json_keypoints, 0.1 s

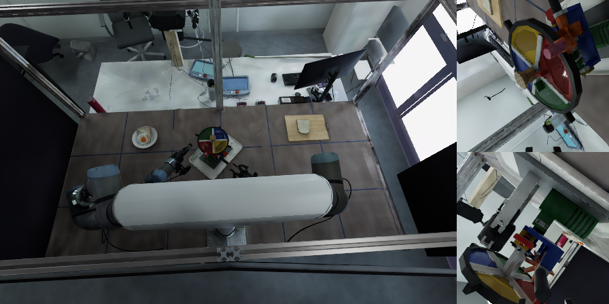R 376 -73 165, 68 74 1, -59 55 -59, 41. L 457 198 366, 78 -47 -41, -5 61 -79, 22. Camera -192 -6 1651, 42 -3 -91, -7 -100 0
{"right": {"points": [295.4, -161.2, 163.6, 394.7, -89.6, 182.9, 358.3, -55.7, 146.9]}, "left": {"points": [363.3, 254.6, 415.5, 455.9, 211.1, 349.5, 458.1, 185.5, 382.8]}}

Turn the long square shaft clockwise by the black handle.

{"done": true}
